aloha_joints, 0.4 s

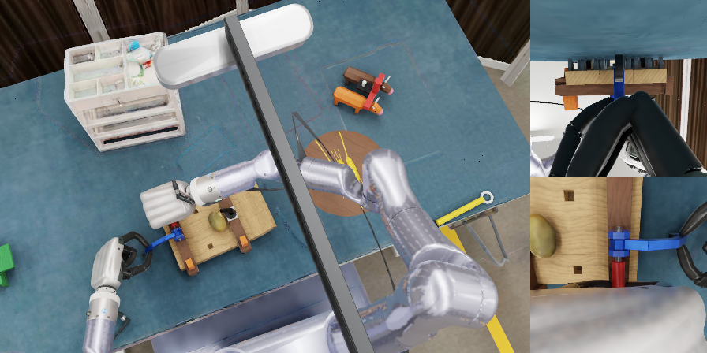R joints 67 -116 58 -49 132 29 71, 387 130 66, 0 0 -100, -8 100 0, 12, tips -11 99 107, -31 108 138, -31 74 86, -43 74 67, -58 71 57. L joints -28 -97 12 -74 71 72 -31, 334 194 45, 10 -97 -24, 100 9 3, 8, tips 16 99 108, 43 104 137, 34 77 77, 47 83 63, 62 81 51. Camera -24 59 1262, 33 -12 -94, -35 -94 0
[-0.497, -1.691, 0.215, -1.290, 1.239, 1.265, -0.548, 0.08, 0.016, 0.099, 0.108, 0.043, 0.104, 0.137, 0.034, 0.077, 0.077, 0.047, 0.083, 0.063, 0.062, 0.081, 0.051, 1.174, -2.018, 1.015, -0.859, 2.304, 0.507, 1.232, 0.12, -0.011, 0.099, 0.107, -0.031, 0.108, 0.138, -0.031, 0.074, 0.086, -0.043, 0.074, 0.067, -0.058, 0.071, 0.057]

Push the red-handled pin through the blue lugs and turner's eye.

[-0.497, -1.691, 0.215, -1.290, 1.239, 1.265, -0.548, 0.00, 0.017, 0.099, 0.109, 0.043, 0.105, 0.137, 0.034, 0.077, 0.077, 0.047, 0.083, 0.063, 0.062, 0.081, 0.051, 1.165, -2.014, 1.003, -0.880, 2.300, 0.495, 1.242, 0.00, -0.012, 0.099, 0.107, -0.031, 0.108, 0.138, -0.031, 0.074, 0.086, -0.043, 0.074, 0.067, -0.058, 0.071, 0.057]
